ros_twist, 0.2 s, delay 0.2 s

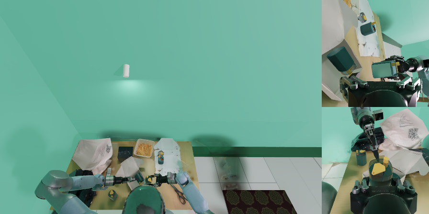R 359 34 145, 7 89 -46, 100 -9 -1, 56. L 360 126 167, 17 -89 -42, -17 -45 88, 99. Camera -43 -38 1427, 70 -2 -72, -1 -100 2

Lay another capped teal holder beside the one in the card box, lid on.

right_twist: {linear: {x: 0.010, y: 0.021, z: 0.007}, angular: {x: 0.02, y: 0.00, z: 0.04}}
right_gripper: {position: 0.015}
left_twist: {linear: {x: -0.008, y: 0.003, z: 0.016}, angular: {x: -0.21, y: 0.09, z: 0.11}}
left_gripper: {position: 0.100}
